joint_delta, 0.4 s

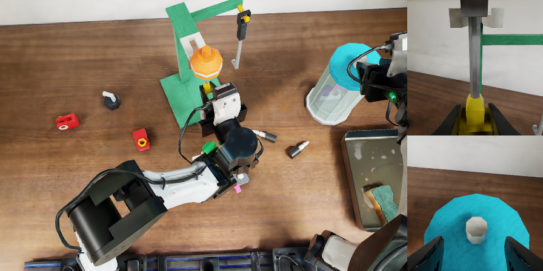R joints -30 79 61 -18 -31 -20, 394 -368 258, 86 11 -51, 13 -99 1, 50. L joints -58 109 56 57 -78 4, 361 -11 240, 93 36 0, 36 -93 1, 23. Camera -1 5 890, 36 0 -93, -4 -100 -1

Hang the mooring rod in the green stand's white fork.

L516505507489516497477
